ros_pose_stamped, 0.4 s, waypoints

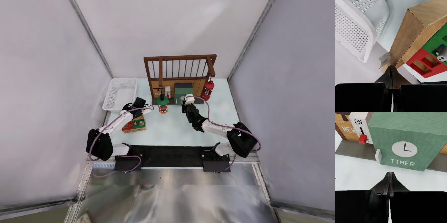R 343 -87 177, 95 23 -21, 23 -97 -1, 0. L 275 308 145, 49 33 -81, -73 -36 -59, 0. Camera -180 7 961, 50 2 -86, 1 -100 -2
right_pose: {position: {x: 0.3434, y: -0.0870, z: 0.1775}, orientation: {x: -0.772, y: -0.087, z: -0.624, w: 0.079}}
right_gripper: {position: 0.0000}
left_pose: {position: {x: 0.2747, y: 0.3083, z: 0.1447}, orientation: {x: -0.814, y: 0.491, z: -0.130, w: 0.283}}
left_gripper: {position: 0.0000}

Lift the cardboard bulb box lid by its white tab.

right_pose: {position: {x: 0.3433, y: -0.0877, z: 0.1772}, orientation: {x: -0.770, y: -0.088, z: -0.626, w: 0.079}}
left_pose: {position: {x: 0.2908, y: 0.3004, z: 0.1447}, orientation: {x: -0.819, y: 0.489, z: -0.154, w: 0.259}}
